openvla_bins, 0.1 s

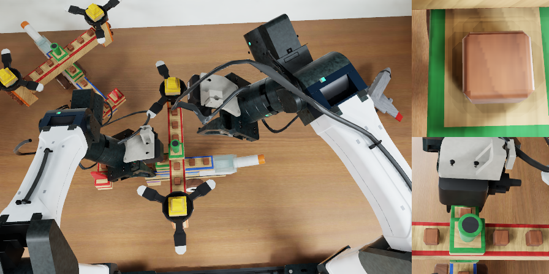R -3 -29 601, -74 26 62, -5 -94 34, 38. L -128 67 772, 60 31 74, 7 90 -43, 32. Camera 893, -1 -36 -93

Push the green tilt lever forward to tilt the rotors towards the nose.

128 128 128 128 128 128 100 128 129 129 127 127 128 0
